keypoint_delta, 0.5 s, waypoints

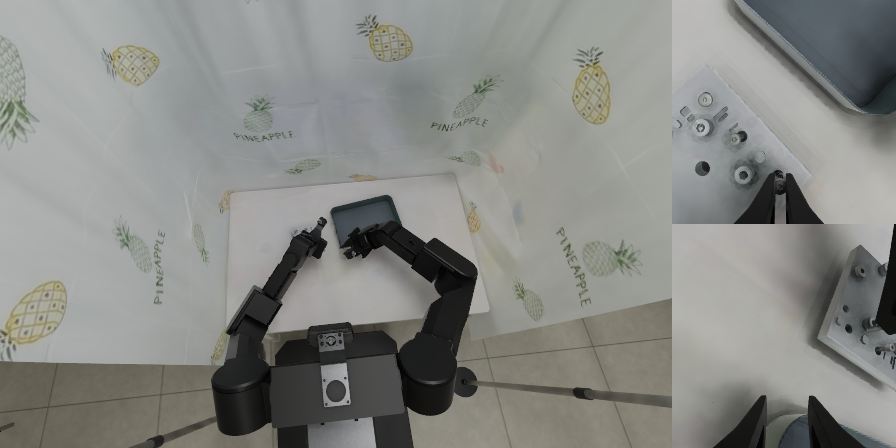R 12 1223 421, -70 71 -7, -53 -45 72, 23. L -83 1207 443, 27 88 39, 84 -2 -54, 6. Camera 1292, -1 92 40, 100 2 0

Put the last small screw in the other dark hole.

R500500500502502497497497503 L495503501494502501504502495
